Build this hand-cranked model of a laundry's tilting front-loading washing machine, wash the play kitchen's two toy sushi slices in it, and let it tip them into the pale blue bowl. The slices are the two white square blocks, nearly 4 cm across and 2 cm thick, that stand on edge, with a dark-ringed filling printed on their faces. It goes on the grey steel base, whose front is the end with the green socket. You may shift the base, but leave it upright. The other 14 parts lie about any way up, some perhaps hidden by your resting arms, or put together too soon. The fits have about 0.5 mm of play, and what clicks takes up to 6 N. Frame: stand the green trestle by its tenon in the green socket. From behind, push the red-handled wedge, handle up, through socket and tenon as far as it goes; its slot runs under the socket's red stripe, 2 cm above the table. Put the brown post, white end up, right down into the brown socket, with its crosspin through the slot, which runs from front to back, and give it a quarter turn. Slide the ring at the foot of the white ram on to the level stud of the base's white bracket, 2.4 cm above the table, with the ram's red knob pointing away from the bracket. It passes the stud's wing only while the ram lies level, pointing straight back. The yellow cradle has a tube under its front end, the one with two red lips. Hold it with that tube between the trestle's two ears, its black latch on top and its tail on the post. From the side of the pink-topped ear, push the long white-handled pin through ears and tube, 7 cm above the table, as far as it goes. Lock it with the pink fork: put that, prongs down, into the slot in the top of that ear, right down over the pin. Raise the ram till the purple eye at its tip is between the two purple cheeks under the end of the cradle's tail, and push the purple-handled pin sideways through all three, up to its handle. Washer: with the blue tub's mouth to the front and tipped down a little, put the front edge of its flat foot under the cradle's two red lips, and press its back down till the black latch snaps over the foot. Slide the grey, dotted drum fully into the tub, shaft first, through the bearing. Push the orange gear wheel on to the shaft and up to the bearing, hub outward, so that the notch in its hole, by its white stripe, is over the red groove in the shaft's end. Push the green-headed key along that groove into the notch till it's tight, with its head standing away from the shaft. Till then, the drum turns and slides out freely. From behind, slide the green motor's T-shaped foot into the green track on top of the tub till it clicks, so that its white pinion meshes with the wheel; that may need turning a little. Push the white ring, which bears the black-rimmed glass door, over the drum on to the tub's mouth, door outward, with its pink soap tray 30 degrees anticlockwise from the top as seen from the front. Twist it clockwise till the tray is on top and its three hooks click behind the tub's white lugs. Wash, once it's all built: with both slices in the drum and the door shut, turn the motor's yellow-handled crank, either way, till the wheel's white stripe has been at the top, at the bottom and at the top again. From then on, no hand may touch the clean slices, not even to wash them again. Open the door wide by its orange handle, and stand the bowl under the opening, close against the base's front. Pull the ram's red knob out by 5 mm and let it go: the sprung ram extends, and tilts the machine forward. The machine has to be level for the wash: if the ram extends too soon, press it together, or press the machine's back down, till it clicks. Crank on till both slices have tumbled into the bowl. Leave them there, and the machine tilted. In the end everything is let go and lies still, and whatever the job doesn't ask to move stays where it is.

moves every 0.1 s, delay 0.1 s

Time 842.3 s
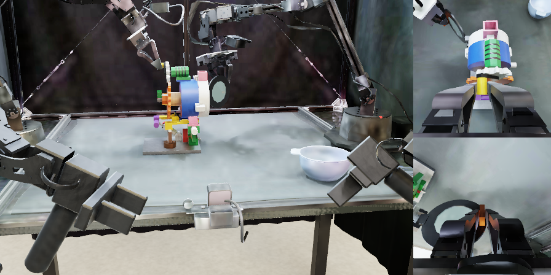C517 R514561553526594476571498570007 L469543521557582506488501599009

R499501502
R499501502
R499501502
R499501502
R499501502
R499501502
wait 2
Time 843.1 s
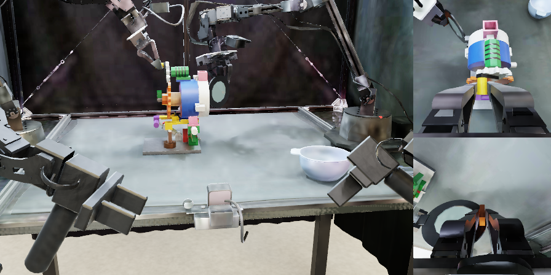C517 R514561553526594476571498571007 L469543521557582506488501599009

hold
R500500501500500500531 L500500500500500499536
R500500501500500500531 L499501500500500500536
R500499500500500500523 L500500500500499499527
R502498500499500500505 L501498500500500499508
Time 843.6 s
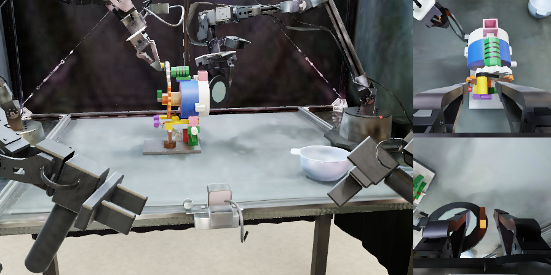C517 R513562554525594476571499570035 L469543521557582506488501599040

R500484502503500504500 L495487500
R498469503506500507500 L488475500
R498460503511500512500 L483471504497496500500
R499458502513500514500 L481472510494492502500
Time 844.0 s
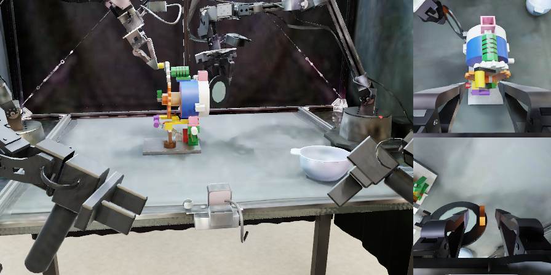C517 R512558555521596480571499570037 L466541519555583505488502599044

R504460495514500515500 L485485514490488505500
R509462489514501514500 L490495515488487507500
R517467480509503509500 L494500514489489507500
R523473472504504504500 L496499513490490505500
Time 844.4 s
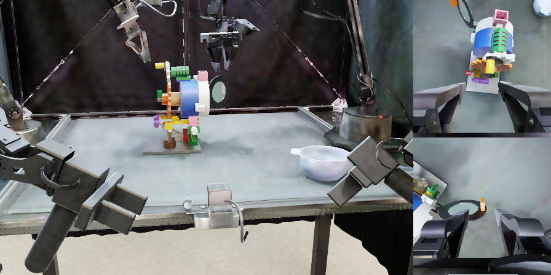C517 R513545554503600496573500569037 L460538523548588501475513596044

R527479469501504500500 L496497512492491504500
R529483468500504499500 L497497511492491504500
R530485467500504499500 L496497511492491504500
R530487467500504499500 L496498512492491504500
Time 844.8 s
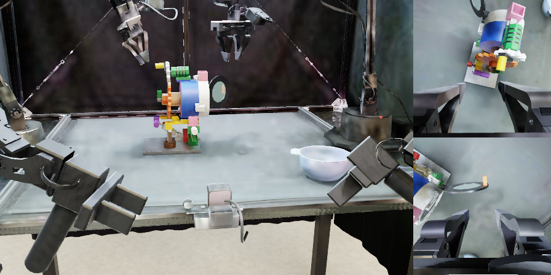C517 R520537544501600499577500564037 L458540525541591495464521591044

R522493478 L499497509495494502500
R521503478499501499500 L499497509495494502500
R525512475499502500500 L498497509494493503500
R528515469499503500500 L497498511493491504500
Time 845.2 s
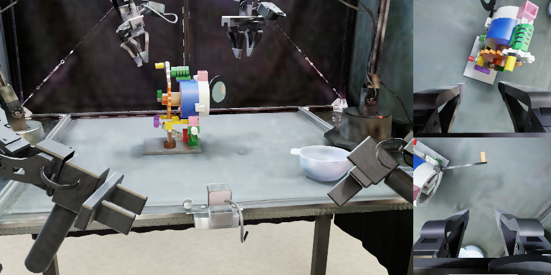C517 R528535536500600499579500561037 L456541527537593490455527585044

R527518467 L499499511493491504500
R527521468499500500500 L500501510492492504500
R526524470499500501500 L500501510492492503500
R519518480 L501499508495494502500
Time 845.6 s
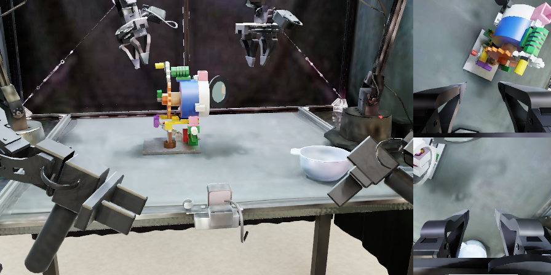C517 R537541524497600499581503559037 L455543530531594483444533576044

R519519479499500500500 L502500508496494502500
R522522476499500500500 L504502507494493503500
R525525470498498501500 L503503509493491504500
R518519480 L502501508496494502500
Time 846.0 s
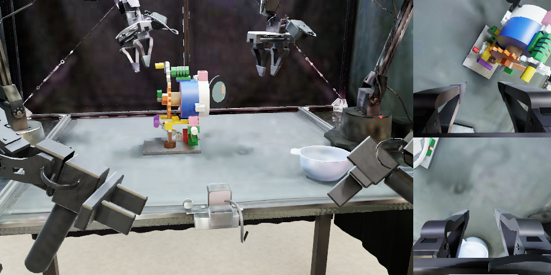C517 R543545518495600499581505559037 L455545531528594478437535570044

R519519480499498500500 L503501507495494502500
R522523477499499500500 L505503507493492503500
R524524473499498500500 L504504508493491503500
R525525473498496500500 L504506510492490505500
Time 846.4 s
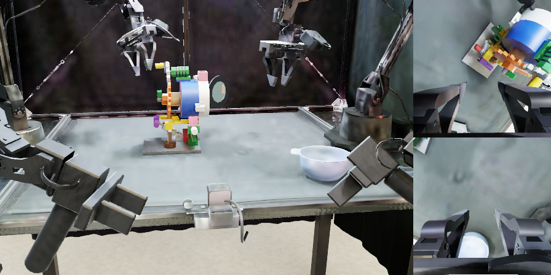C517 R549551510491600497580509560037 L455548532525593473430537561044

R526527473498496500500 L505508511490489506500
R519520482499497500500 L504504509493492503500
R518519483499496499500 L504504508493492503500
R519521482498496499500 L505506509491490505500
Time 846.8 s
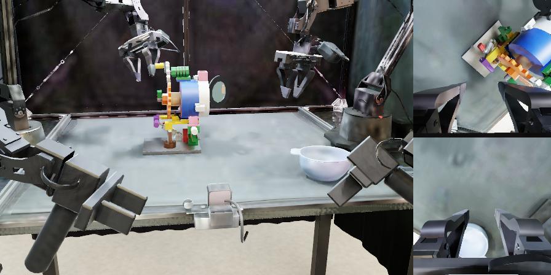C517 R555557502488599495577513563037 L456552534521591465421537548044

R522523478498495499500 L505509511489488507500
R523523478498495499500 L505510511488487507500
R523524477498495499500 L506510511488487507500
R524525475498494499500 L507511510488487506500
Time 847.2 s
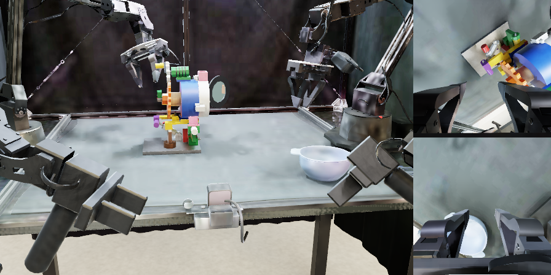C517 R561562494486599491573516566037 L458557536518587454412535531044

R525526476499493498500 L509513508488487506500
R525527478500493497500 L510515507488487506500
R522525481500494497500 L512518504488488507500
R520523483500494498500 L513519503489488507500
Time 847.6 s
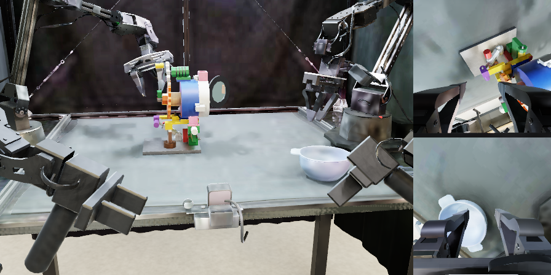C517 R568568485486598487568519571037 L461564538518580443405529511044

R518520486500495498500 L512515503491490505500
R517519488500495498500 L510511503493492503500
R516518491501496497500 L509506503496494501500
R515517493501497497500 L507504504497495501500
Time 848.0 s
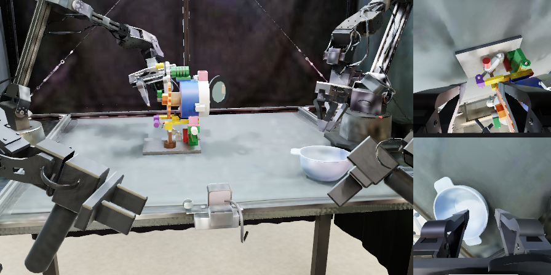C517 R573573479486598484563522575037 L464571537518574436402522498044

R513514494501498497500 L507502503497495501500
R511513496502498498500 L506502503498495501500
R509512498502498498500 L505502502498496500500
R508511500502498498500 L504503500498497501500
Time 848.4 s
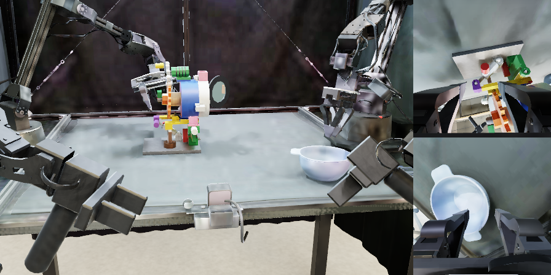C517 R576575476486597482561523576037 L466574537519572433402518492044

R506509502502500497500 L504503499498497501500
R506508503502500497500 L505503499498497500500
R505507503502500498500 L505503497
R505507504502500498500 L504503496
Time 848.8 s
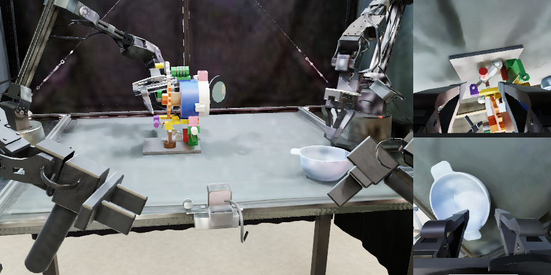C517 R576576476486597482560523577037 L467577537520570432402517488044

R505507503502500498500 L503502494499499500500
R505507504502500497500 L502502493
R505507504502500497500 L502502492
R505507504503500497500 L502501493
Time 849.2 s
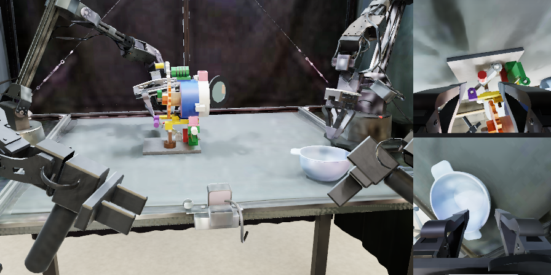C517 R576576475486597482560523576037 L468579536521570432402517487044

R505507504503500498500 L502500494
R504507504502500498500 L502498496
R504507503502500498500 L502497498
R504507504502500498500 L501496498
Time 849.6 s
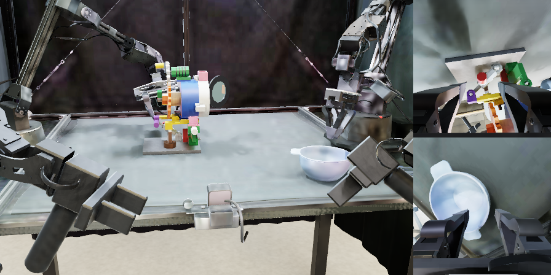C517 R576576475486597482560523576037 L468580535521570432402516487044

R504507504502500498500 L501495499
R505507504502500497500 L501495499
R505507504502500497500 L501495499
R505507504502500498500 L501495499
R504507504503500498500 L501495499
R504507504503500498500 L501495499
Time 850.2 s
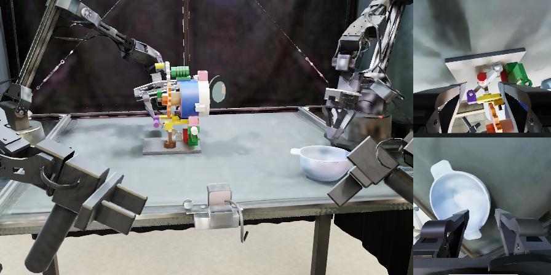C517 R576576475486597482560523576037 L468580535521570432402516487044

R504507504502500498500 L501495499
R505507504502500497500 L501495499
R505507504502500497500 L501496499
R504507504502500497500 L501496499
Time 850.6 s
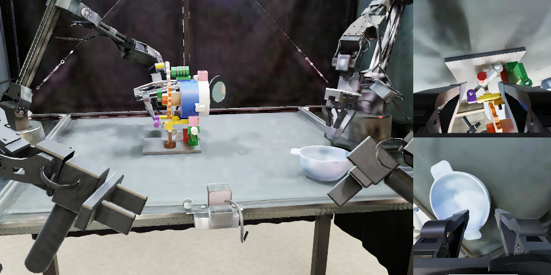C517 R576576475486597482561523576037 L468580534521569431402516487044

R505507504503499498500 L501496500
R504507505503500498500 L501496500
R504507504502500498500 L500497500
R504507504502500498500 L500496500
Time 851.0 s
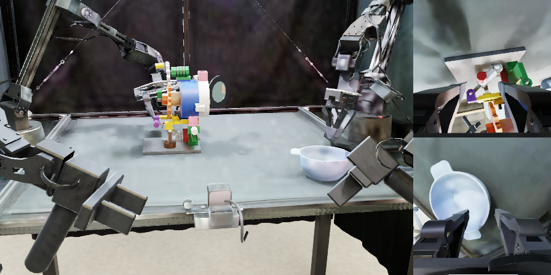C517 R576576475486597482560523576037 L469580534521569431402516487044

R504507504502500498500 L500496500
R504507504502500498500 L501497500
R504507504502500498500 L500497500
R504507504502500497500 L500497500
R504507504502500497500 L500497500
R505507504502500497500 L501497500
R504507504503500498500 L500497500
R502505503503500498500 L501497500
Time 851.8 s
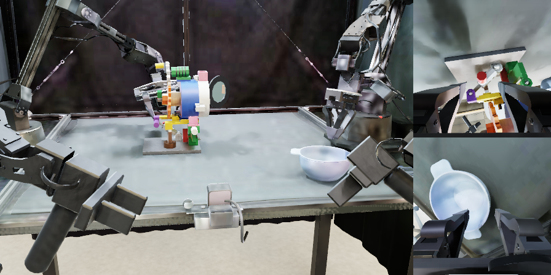C517 R577576475486597481560523576037 L469580534521569431402516487044

R501504502503500497500 L500497501
R502504502503500497500 L501497500
R503504503 L501497500
R503505503 L501497500
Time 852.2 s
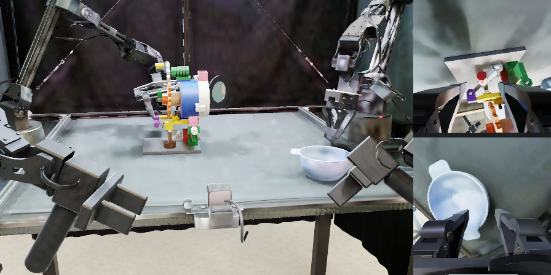C517 R577576476487598483560521577037 L469580534521569431402516487044

R503506503 L500497501
R503507503 L501497500
R504507504 L500497501
R504507504 L500497501
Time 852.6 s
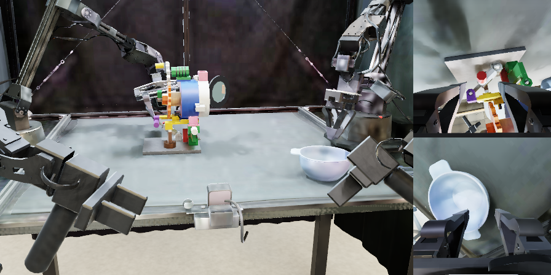C517 R577576475487598483560522577037 L469580534521569431402516487044

R504507503501500499500 L500497501
R504507504 L500497501
R504506504 L500497501
R504507504502500497500
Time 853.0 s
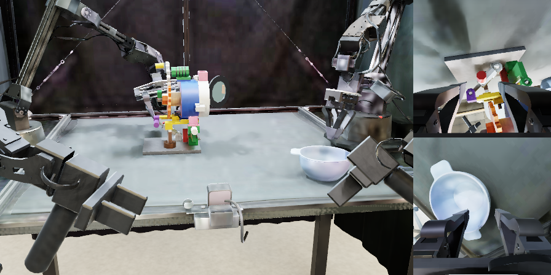C517 R576576475486597482560523576037 L469580534521569431402516487044

R504507504502500497500
R504507504503500498500
R504507504503500498500
R504507504503500498500
